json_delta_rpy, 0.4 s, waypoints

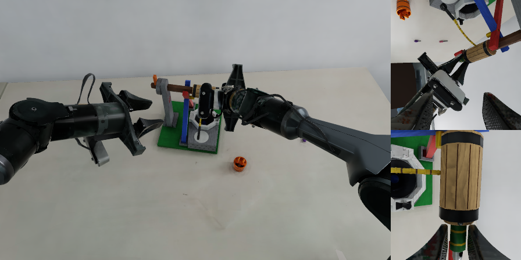R 471 -79 183, 74 12 -66, 67 -13 73, 21. L 338 103 280, 46 -71 -53, 88 45 16, 48. Camera -2 27 714, 56 -3 -83, -5 -100 0

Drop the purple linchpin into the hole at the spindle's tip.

{"right": {"position": {"x": -21.0, "y": -41.6, "z": 25.5}, "rotation": {"roll": 3.2, "pitch": 4.8, "yaw": -8.5}, "grip": 0.20}, "left": {"position": {"x": -0.1, "y": -0.1, "z": -0.2}, "rotation": {"roll": 0.1, "pitch": 0.0, "yaw": 0.0}}}
